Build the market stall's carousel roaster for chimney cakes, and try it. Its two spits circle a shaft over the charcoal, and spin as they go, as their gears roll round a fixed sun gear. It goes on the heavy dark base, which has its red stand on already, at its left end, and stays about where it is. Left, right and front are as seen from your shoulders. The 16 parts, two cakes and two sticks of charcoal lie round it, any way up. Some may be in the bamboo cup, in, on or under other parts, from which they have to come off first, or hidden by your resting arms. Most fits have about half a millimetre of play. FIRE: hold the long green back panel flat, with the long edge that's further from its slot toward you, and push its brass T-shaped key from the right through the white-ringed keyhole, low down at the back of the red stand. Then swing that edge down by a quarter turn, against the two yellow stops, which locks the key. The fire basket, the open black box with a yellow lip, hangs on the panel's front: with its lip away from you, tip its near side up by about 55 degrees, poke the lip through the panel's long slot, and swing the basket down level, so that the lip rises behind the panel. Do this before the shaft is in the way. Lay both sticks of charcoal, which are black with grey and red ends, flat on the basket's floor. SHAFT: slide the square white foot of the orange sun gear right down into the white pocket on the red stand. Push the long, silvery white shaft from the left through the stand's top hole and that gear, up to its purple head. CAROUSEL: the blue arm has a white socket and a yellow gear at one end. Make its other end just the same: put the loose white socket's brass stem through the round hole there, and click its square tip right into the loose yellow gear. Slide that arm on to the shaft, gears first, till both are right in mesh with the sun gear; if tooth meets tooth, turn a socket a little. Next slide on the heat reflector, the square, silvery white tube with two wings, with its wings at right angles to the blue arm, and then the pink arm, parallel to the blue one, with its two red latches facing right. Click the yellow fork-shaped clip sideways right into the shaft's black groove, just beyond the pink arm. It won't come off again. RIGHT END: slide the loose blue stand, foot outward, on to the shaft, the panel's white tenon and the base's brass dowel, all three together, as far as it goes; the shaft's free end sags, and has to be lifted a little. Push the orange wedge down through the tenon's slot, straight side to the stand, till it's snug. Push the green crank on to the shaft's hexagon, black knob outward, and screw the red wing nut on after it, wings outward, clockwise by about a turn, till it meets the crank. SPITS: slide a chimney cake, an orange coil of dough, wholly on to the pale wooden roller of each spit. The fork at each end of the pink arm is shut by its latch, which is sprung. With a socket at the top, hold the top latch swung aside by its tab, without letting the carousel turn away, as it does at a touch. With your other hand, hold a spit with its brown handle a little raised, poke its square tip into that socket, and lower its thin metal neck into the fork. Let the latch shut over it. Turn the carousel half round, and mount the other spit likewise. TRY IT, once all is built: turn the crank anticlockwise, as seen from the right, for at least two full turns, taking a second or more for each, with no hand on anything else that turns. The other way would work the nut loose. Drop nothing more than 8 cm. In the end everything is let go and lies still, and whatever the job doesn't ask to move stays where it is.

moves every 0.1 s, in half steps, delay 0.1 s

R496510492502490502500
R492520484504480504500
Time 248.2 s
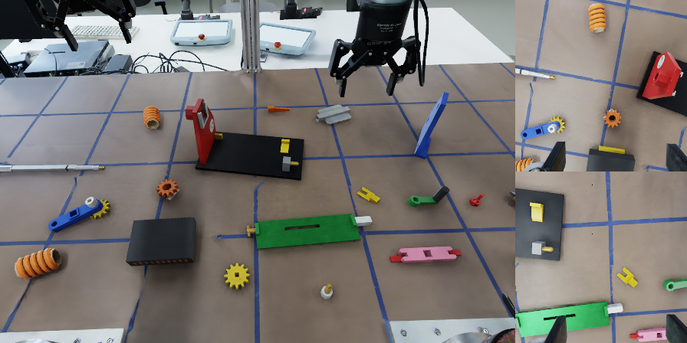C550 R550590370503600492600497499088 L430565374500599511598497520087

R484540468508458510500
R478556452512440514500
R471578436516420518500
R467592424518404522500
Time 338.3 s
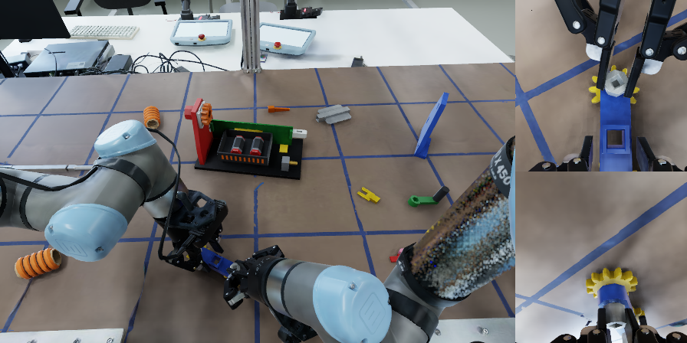C550 R485644306449574544432497427020 L474649313530594484453500412042

R502506498498500498516
R500502500498500498511
L500500500
R508486492 L494482504
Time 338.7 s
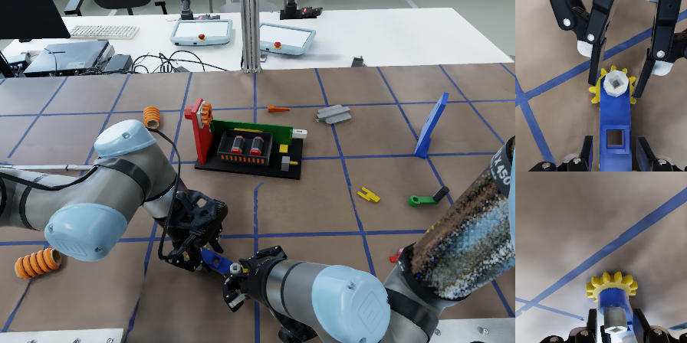C550 R486645306450575544432497427036 L474649313530594484453500412042

R516470484 L488464506
R528454474500498500500 L476442514
R536442466500496498500 L466424518
R530446472502486490515 L434434533500496496500
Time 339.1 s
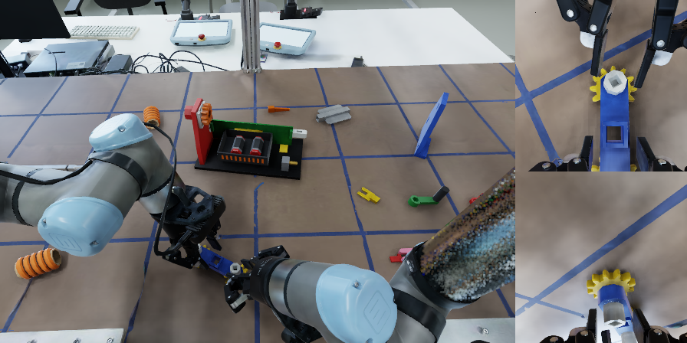C550 R487642305451576543432497427036 L472645313530594484453500412042

R522456478504476482515 L404448547498492494500
R504470490506456466515 L365468565498488490500
R490484502508438454515 L337484577496484486500
R476490512510420440500 L315494587496482484500
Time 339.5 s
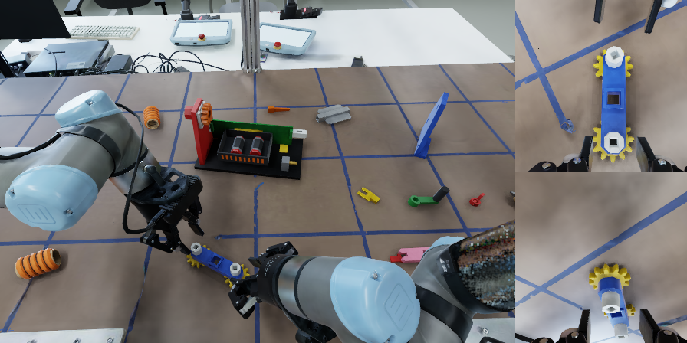C550 R490637302452579539439503421049 L462638319532593484455500411042

R470494516513408432500 L303500590496480482500
R464496520513398428500 L297502592496480480500
R464496520511392426500 L293504592496480480500
R462496522507388428500 L291504594496480480500
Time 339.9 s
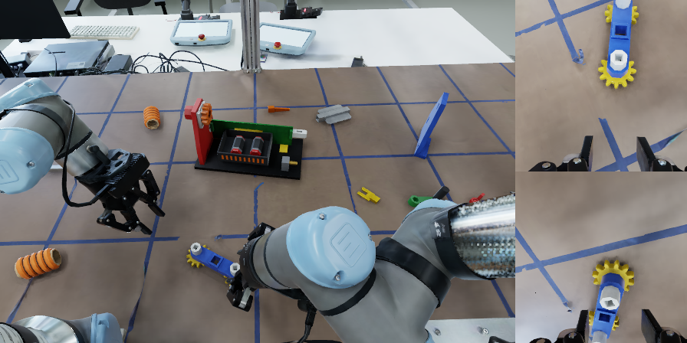C550 R486636304465590526480521404051 L436638331541590485463502407042

R462496522503384430500 L291506594496480480500
R460498522497382436500 L291506594496480480500
R460500522492380438500 L289508594496478480500
R460500522486380444500 L289508596496478480500
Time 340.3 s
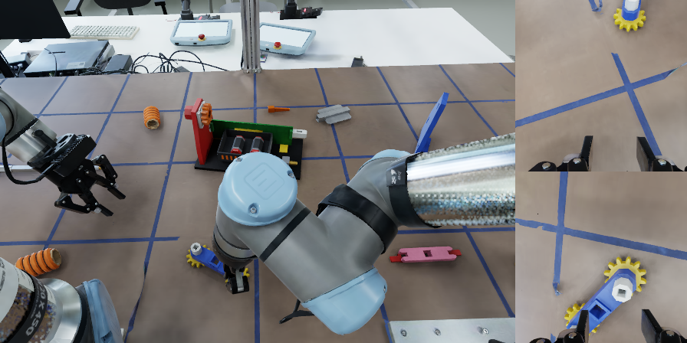C550 R482636307481597516527521406051 L415638342548587487470503405042

R460500524480378446500 L289508596496478480500
R460500524474378450500 L289510596494480480500
R460500524468378454500 L289510596494480480500
R460500522462378458500 L289510596494480480500
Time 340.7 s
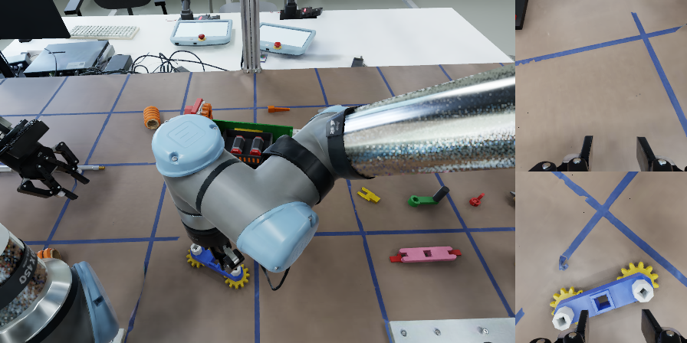C550 R477636309499600503572503431051 L390638354556582491479503402042

R460500522456378462500 L291510596496480480500
R460500522450380466500 L291510596496480480500
R460500524446380470500 L291510596496478480500
R460500524440382476500 L297510594496480480500
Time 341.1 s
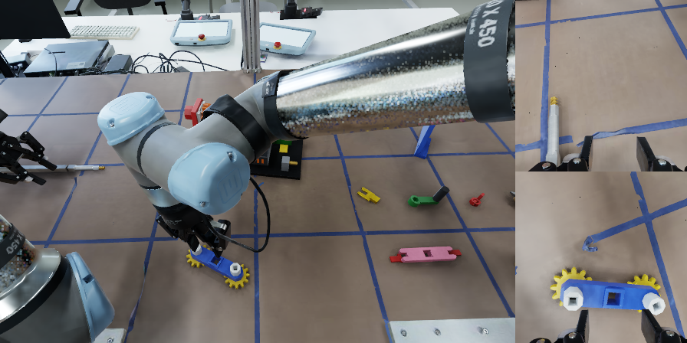C550 R472636312518598490595480476051 L365639366564577494488502401042

R460500524434384477500 L303510590496480480500
R460500524428388483500 L333510577496484484500
R460500524422390485500 L362508563496486486500
R460500524420394487500 L388508551496488490500
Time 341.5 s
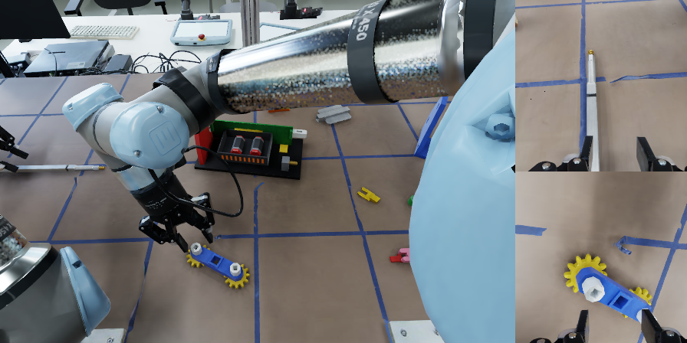C550 R468635315535591478591472530051 L342640377570572498496502400042

R460500522418398487500 L404508543498490490500
R466502520426410489500 L432506529498492494500
R470502518434420489500 L456506518498496496500
R476504514448438494500 L474506510
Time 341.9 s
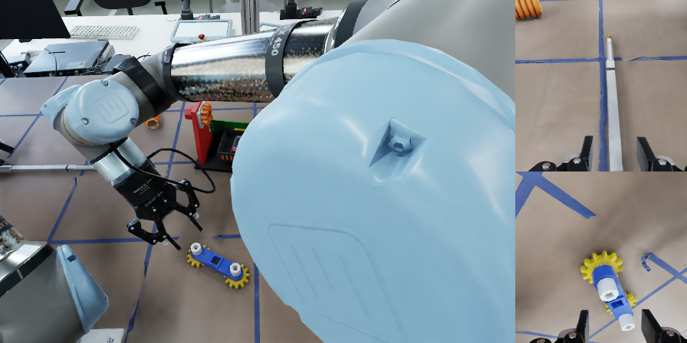C550 R463635318552580468568485572051 L330640382572569500500501400042

R480504512458452494500 L488504504
R486504508472468496500 L494504500
R492504504484480498500 L496504498
R496504502492490498500 L498504498
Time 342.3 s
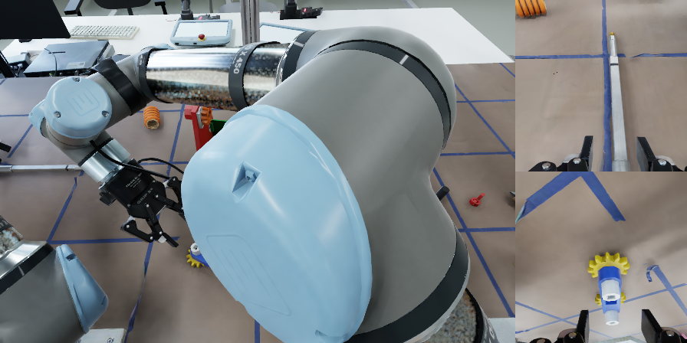C550 R461635319561572466550498586051 L328640383573569501501500400042

R498504502496494500500 L498504498
R498506500
R498506500
R498506500
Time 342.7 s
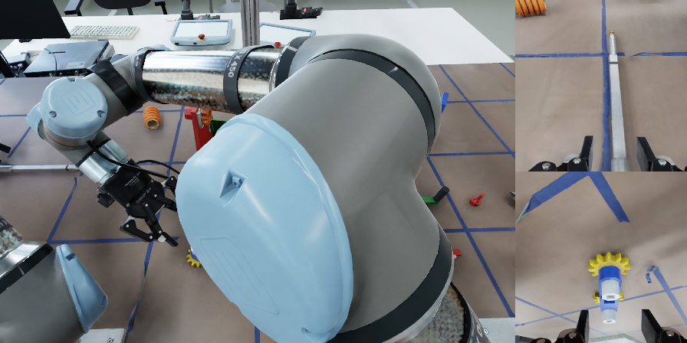C550 R460635320562571466547500588051 L327641383573569500501500400042

R498504500
hold
hold
hold
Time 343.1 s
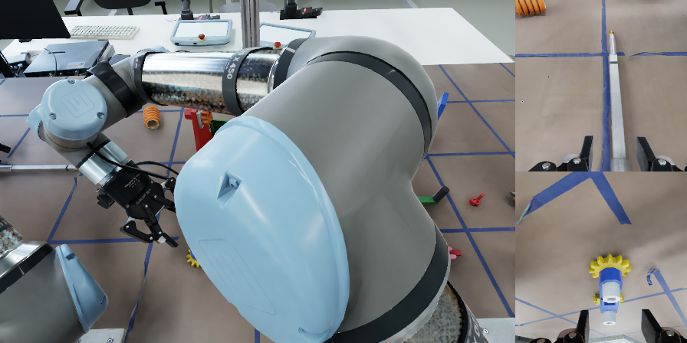C550 R460635320562571467547500588051 L327641383573568500501500400042

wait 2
R514512492 L510508498
R526526486 L520518494
R544544476502500498500 L530530492
R554554472 L540536492500500502500
R558556470 L544540494
R558556472 L544540496
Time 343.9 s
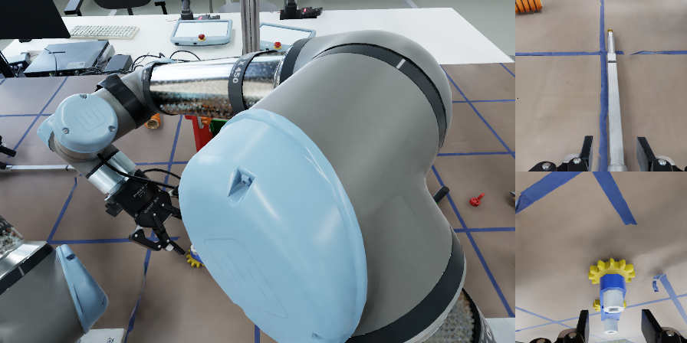C550 R464640317563571467547500588050 L330644382573569500501500400042

R550548476 L540534498
R542540480 L534530500
R528526486 L524520502
R518516492 L516512502
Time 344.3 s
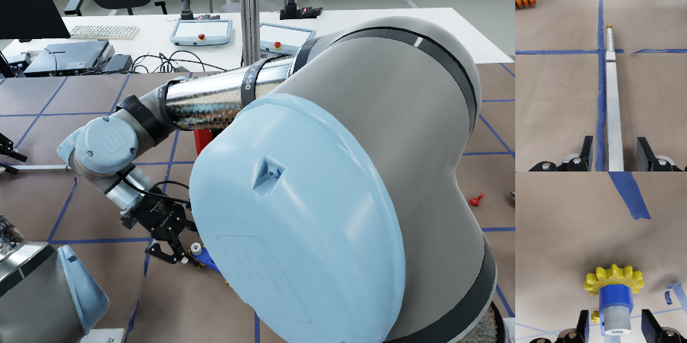C550 R470647314563570467547499588050 L335649382572569500501500400042

R510506496500500500460 L510506502502500500460
R506500498500500500460 L504502502502500500460
R504498500500500500460 L502500502502500500460
hold
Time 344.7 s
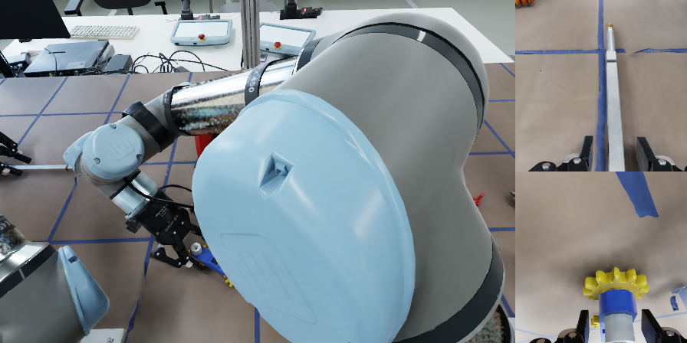C550 R472649313563570467547499588044 L336650382572569501501500400035

R502496500500500500463 L500498500500500502471
R500498500500500500472 L500498500500500502486
R500498500500500500472 L500498500500500502486
R500500500500500500472 L500498500500500500486
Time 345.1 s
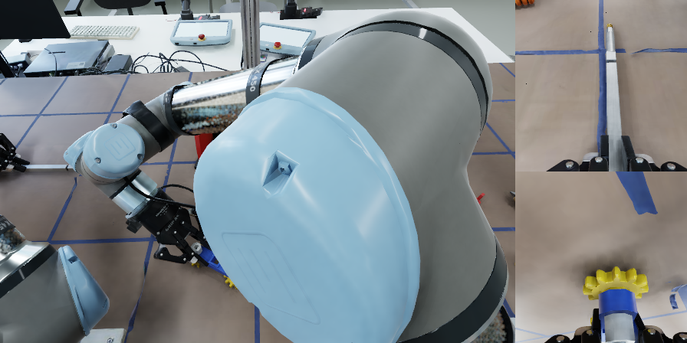C550 R472648313563570467547499588028 L337650382572569501501501400014

hold
hold
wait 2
R500482500 L500482500
R500464500 L500464500
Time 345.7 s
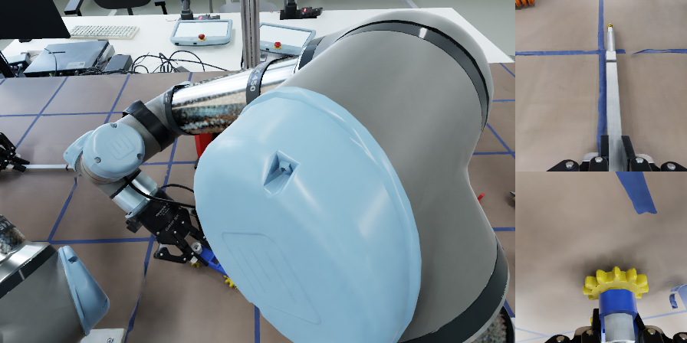C550 R472648313563571467547499588028 L337650382572569501501501400014

R504440504500498502490 L506440502
R506422508502498504490 L510420506
R530424530506496518490 L536418518500504500490
R550430550510494530490 L562422528
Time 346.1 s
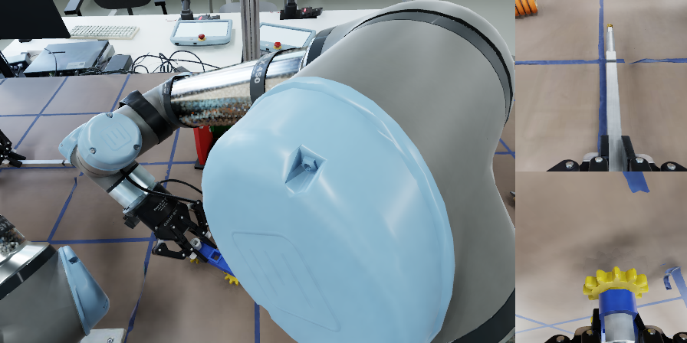C550 R473642314563571468546499589028 L337644382572569501501501400014

R583440581518492550490 L602424547500510498490
R609448605521488564490 L634424561500512498490
R629452623525486576490 L659422573500514498490
R643452635529484584490 L675422579500516498490
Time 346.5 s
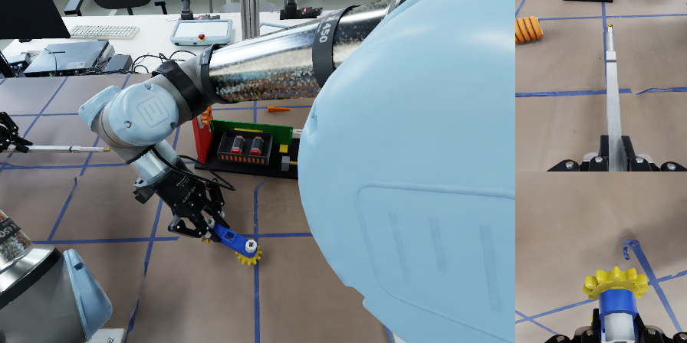C550 R483634324546585475543503590028 L350633388573568498497501400014

R649452641531484588490 L685420583500516498490
R653450643531484590490 L689420585500516496490
R655450645533484592490 L683422581500516496490
R655448647533484592490 L675426577500514496490
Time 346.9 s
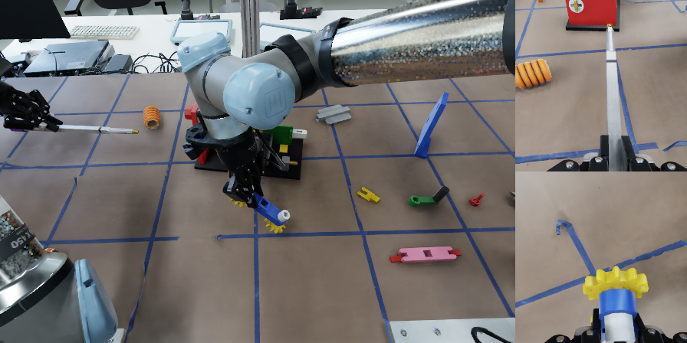C550 R498629339517597486536507593028 L369625397573568493491501400014

R655446647535484592490 L656440559500512498490
R655446647535484592490 L640452543500508498490
R653444645535484590490 L612468525
R649444641533484586490 L588480511
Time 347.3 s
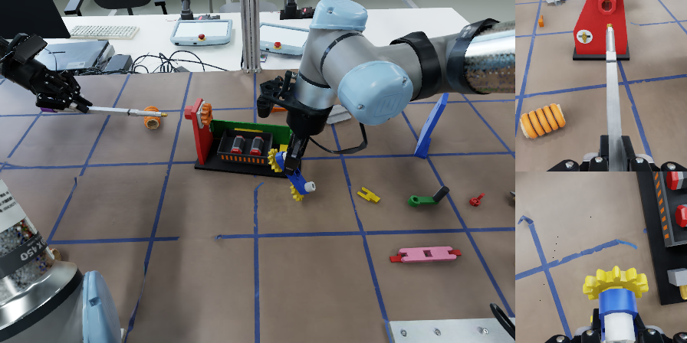C550 R517623357479598498527508596028 L388618405574567490485501401014

R637448631531486580490 L558490502
R627450619529488572490 L536496500
R601458601524490562490 L520498500
R577466587520492552490 L510500500
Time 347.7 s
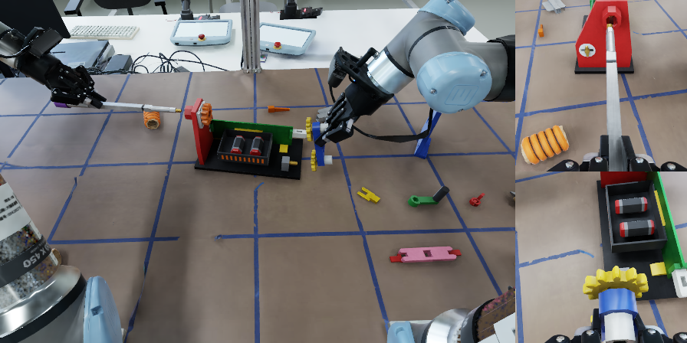C550 R533617372447585506519504598028 L396616406574566489485501401014

R535474568516496538490 L506500500
R500482554510498526490
R476490538506498516490
R462494526504498510490
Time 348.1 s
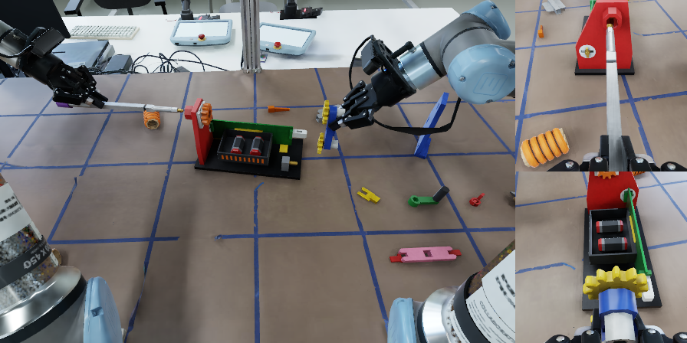C550 R539613381433573510516501599028 L397616406574566489485501401014

R466498516
R474498510
R484500506
R492500504
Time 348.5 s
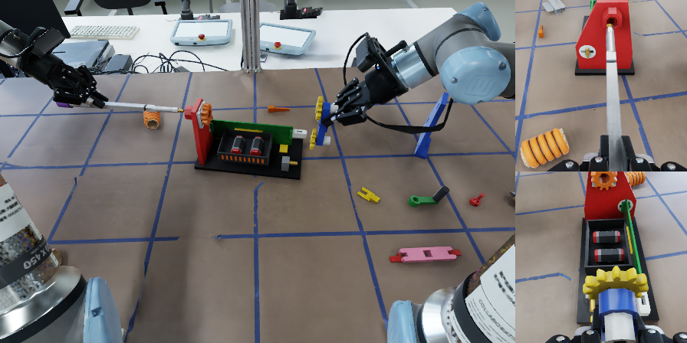C550 R535613383431571511515500599028 L398616406574567489485501401014

R496500502
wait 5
L508498494
L516496490502502500490
L530496488
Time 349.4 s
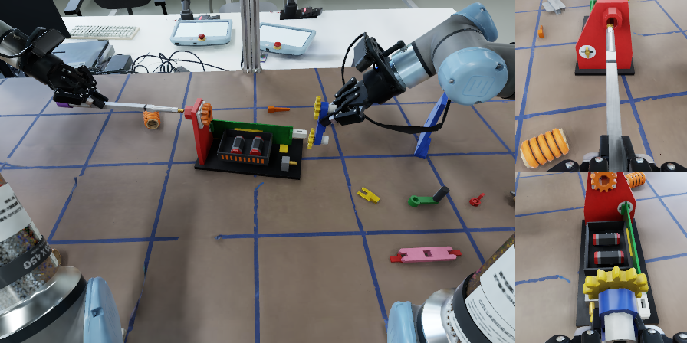C550 R535613384430571511515500599028 L398616406574566489485501401014

L542498488
L550498488
L556500490
L564500489
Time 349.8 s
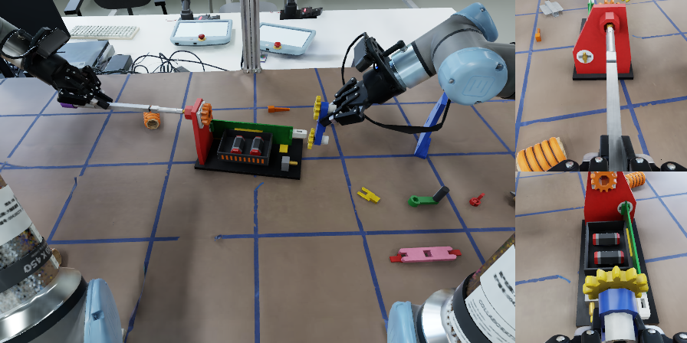C550 R535613384430571511515500599028 L402615404574567489484501401014

L570500489
L572500489
L574500487
L568500489
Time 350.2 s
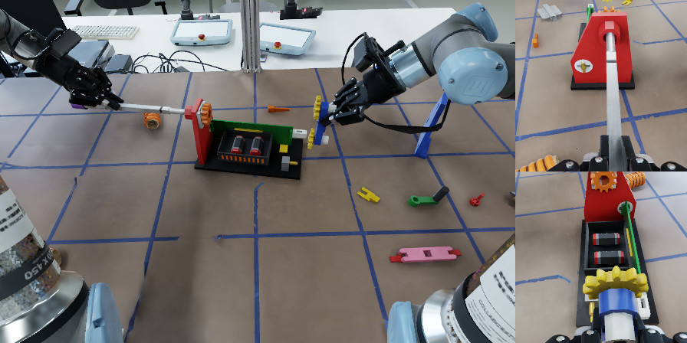C550 R535613384430571511515500599028 L410615403574567489484502401014

L562500488
L552500490
L546500492
L538500494
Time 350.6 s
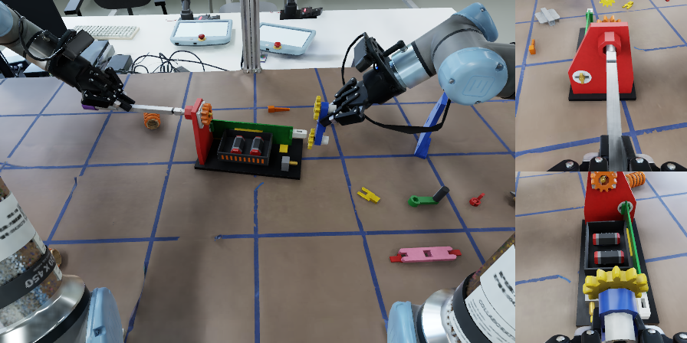C550 R535613384430571511515500599028 L417615402574567489484502401014

L532500494
L524500496
L516500498
L510500498
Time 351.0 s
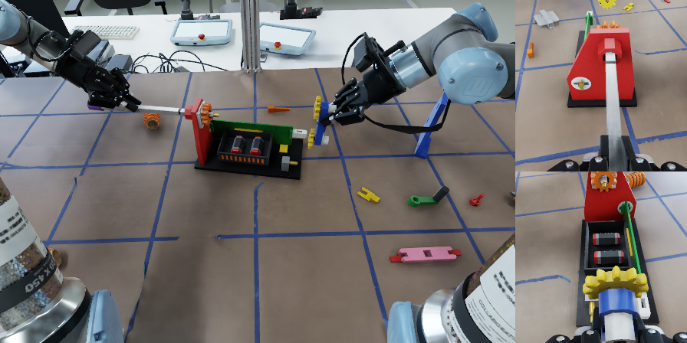C550 R535613384430571511515500599028 L421615401574567489484502401014

L506500500
hold
hold
hold
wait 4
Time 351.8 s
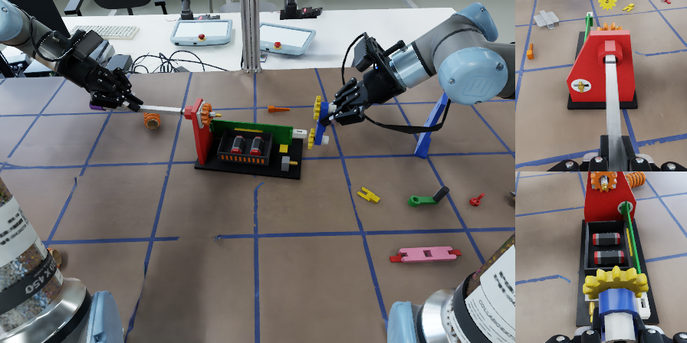C550 R535613384430571511515500599028 L422615401574567489484502401014

L508500498
L516500496
L528500494
L536500492
L544500492
L550500492
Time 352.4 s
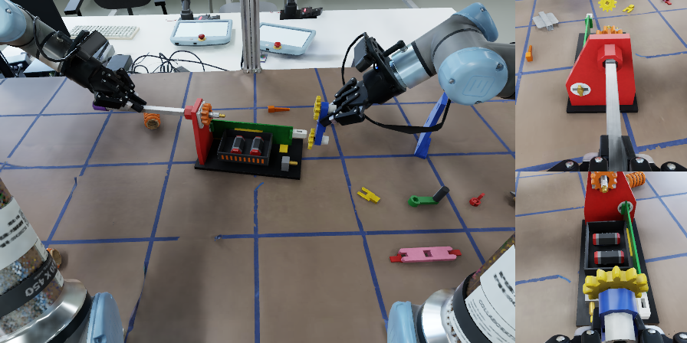C550 R535613384430571511515500599028 L425615400574567489484502401014

L556500490
L564502489
L572500489
L578500487
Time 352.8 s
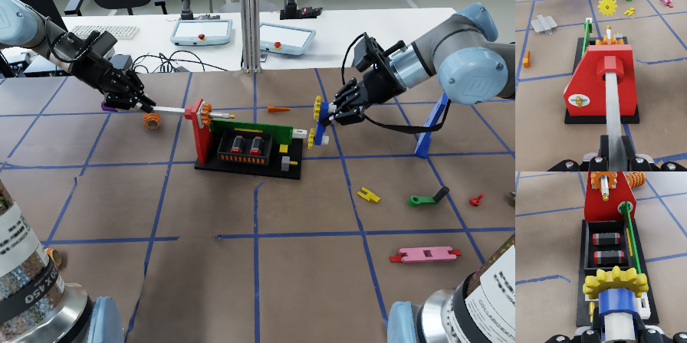C550 R535613384430571511515500599028 L431615399574567489484502401014

L580500487
L580500487
L572500487
L564500489
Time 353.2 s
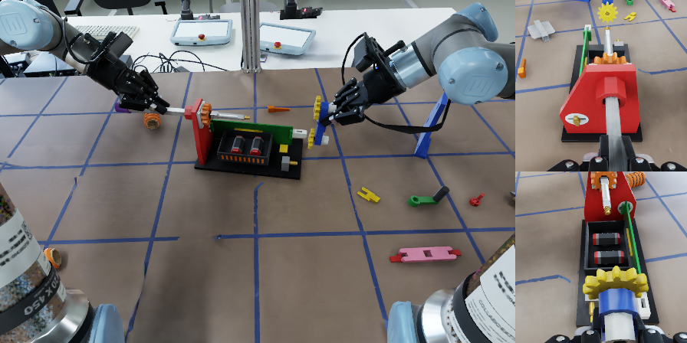C550 R535613384430571511515500599028 L441615398574567489484502401014

L546500492
L530500494
L516500496
L508500498
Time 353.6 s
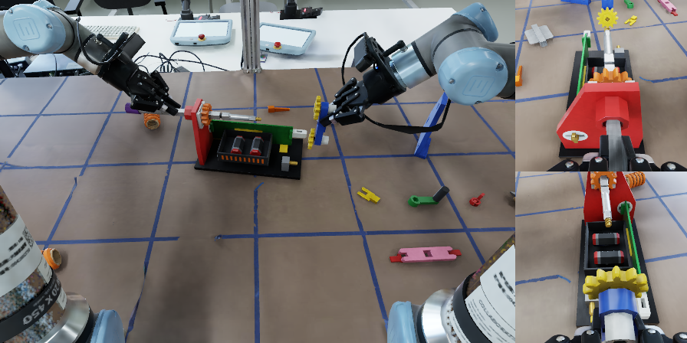C550 R535613384430571511515500599028 L447615397574567489484502401014

L504500498
hold
hold
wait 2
L500500500500500500520
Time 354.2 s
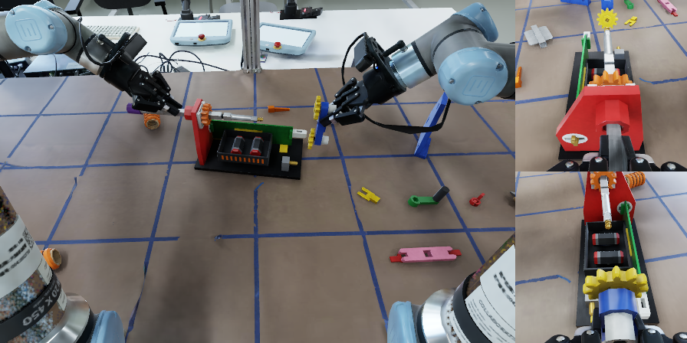C550 R535613384430571511515500599028 L448615397574567489484502401014

L498500500500500502520
L498500500500500502520
L498500500500500500520
L498500500500500500513
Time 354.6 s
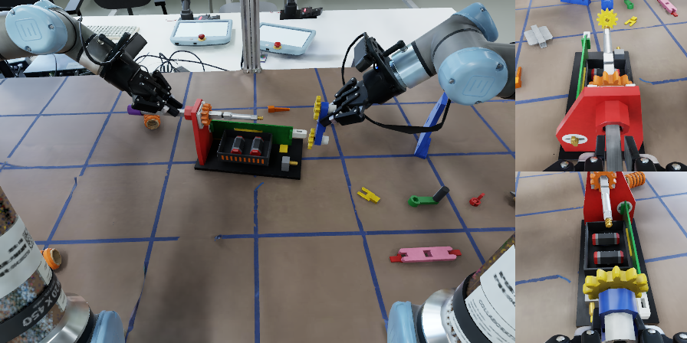C550 R535613384430571511515500599028 L448615396574567489484502401034

hold
L486490504
L472480506
L436474511500500500495
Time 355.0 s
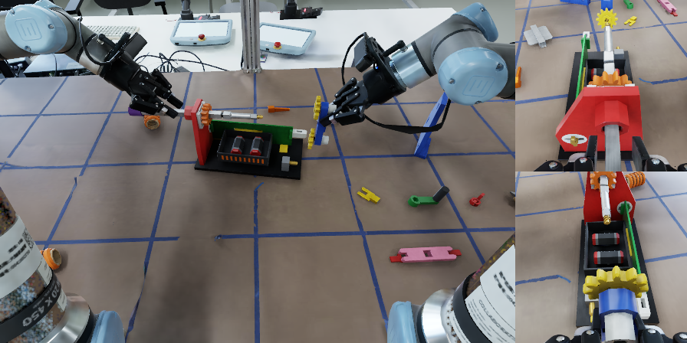C550 R535613384430571511515500599028 L448615396574567489484501401034

L404474517
L366478523
L338486527498500500490
L328496529498500500470
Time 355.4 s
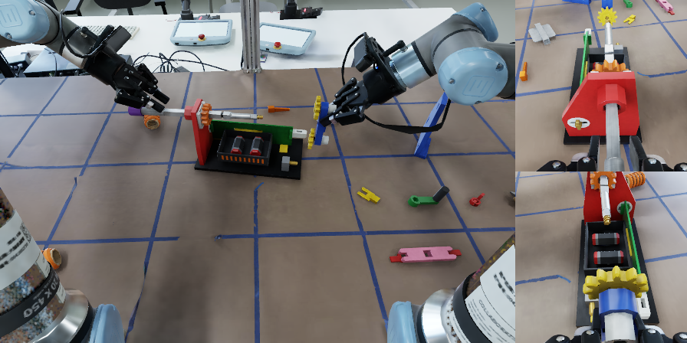C550 R535613384430571511515500599028 L437612398573567489484502401030

L328502529496500500470
L350518525498500500470
L372532521498500500475
L414546513498500500488
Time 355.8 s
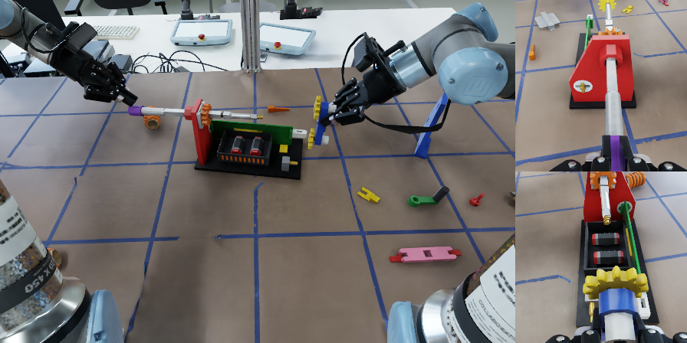C550 R535613384430571511515500599028 L418612402573567488484501401005

L450556508
L490546502
L518532498
L540518492
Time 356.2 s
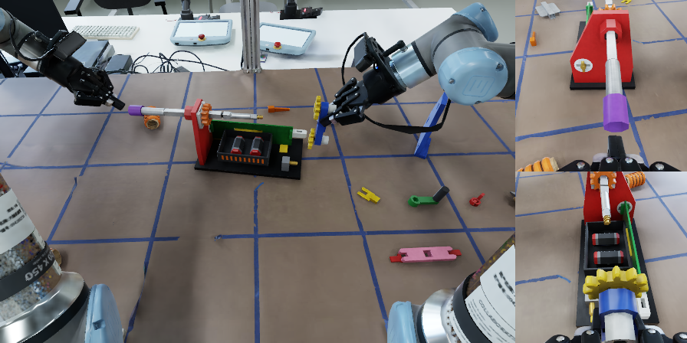C550 R535613384430571511515500599028 L410617403573567488484500401000

L554508490
L562500490
L564496491
L564494491
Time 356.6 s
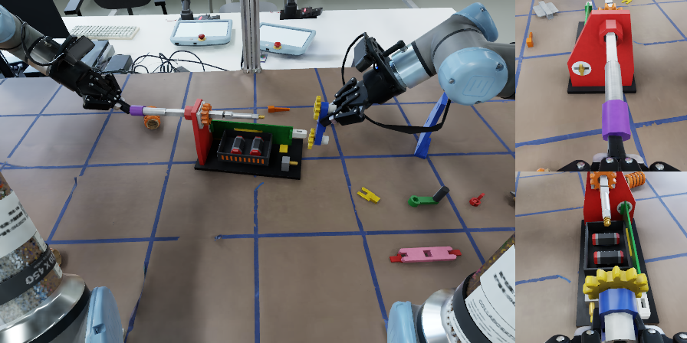C550 R535613384430571511515500599028 L415619402573567488484500401000

L564494491
L560494490
L558496490
L554496492
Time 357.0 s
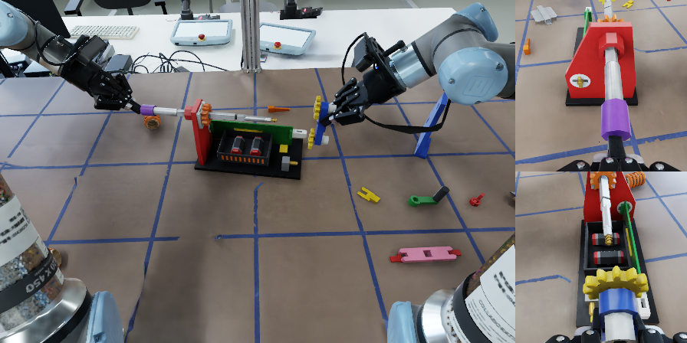C550 R535613384430571511515500599028 L424618401573567488484500401000

L552496492
L546498494
L540500494
L532504494
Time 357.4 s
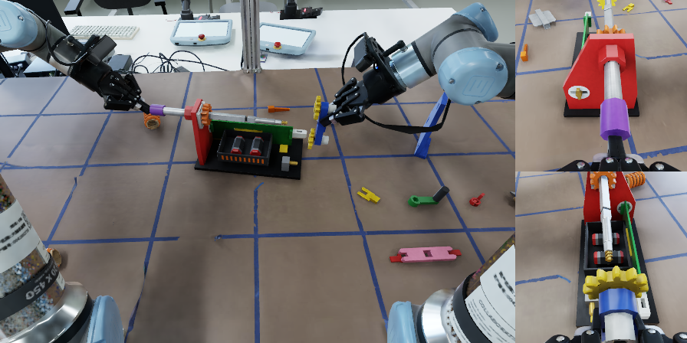C550 R535613384430571511515500599028 L429618400573567488484500401000

L526506496
L520508496
L516508498
L512506498
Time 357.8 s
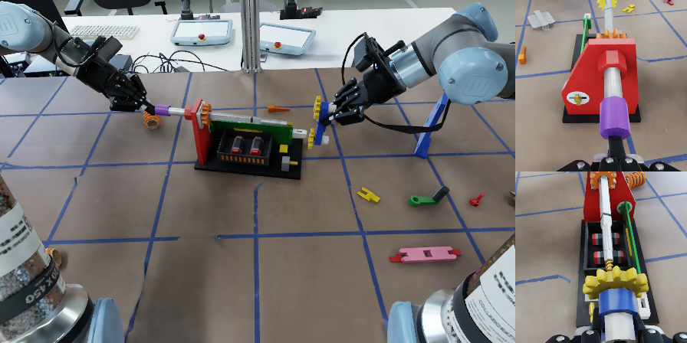C550 R535613384430571511515500599028 L432619399573567488484500401000

L508504500
L506502500
L504500500
hold
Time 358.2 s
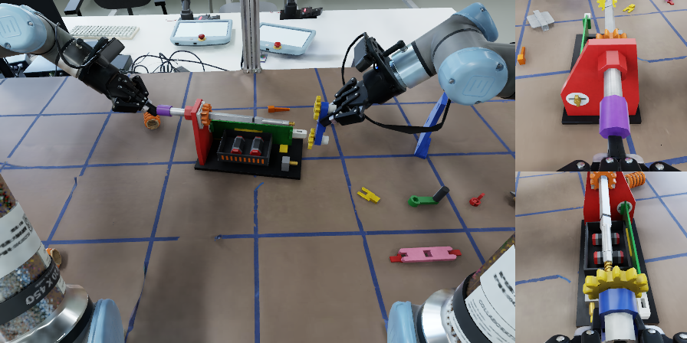C550 R535613384430571511515500599028 L433619399573567488484500401000

hold
hold
L502502498
L502506498
L500504498
L500504498
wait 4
L500500500
L502500500
L504500500
L506500498
L508500498
L510500498
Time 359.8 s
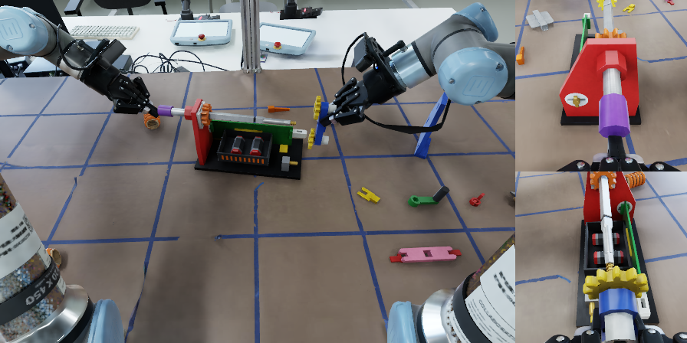C550 R535613384430571511515500599028 L434620399573567488484500401000

L510498498
L510498498
L510498498
L510498500
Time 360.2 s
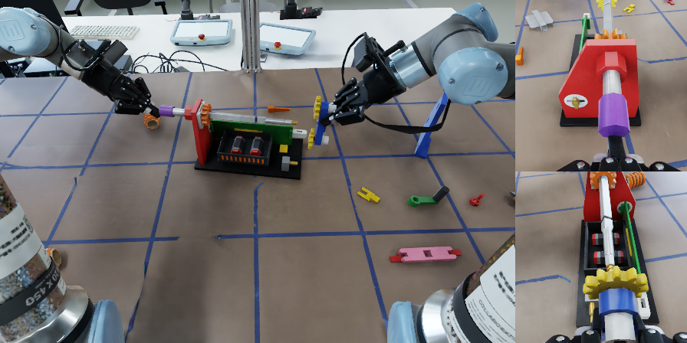C550 R535613384430571511515500599028 L435620398573567488484500401000

L510498500
L510498500
L510496498
L512496498
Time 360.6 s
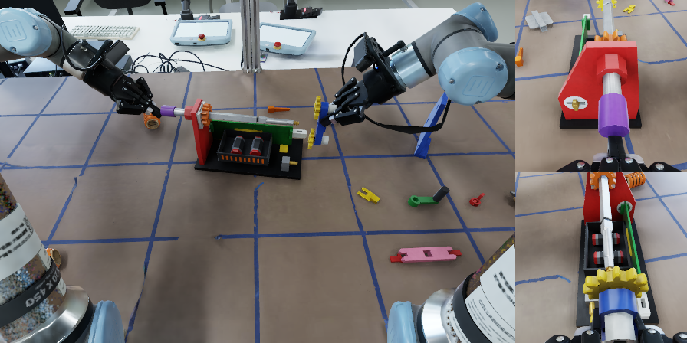C550 R535613384430571511515500599028 L435620398573567488484500401000

L512496498
L512498498
L510498500
L510498500
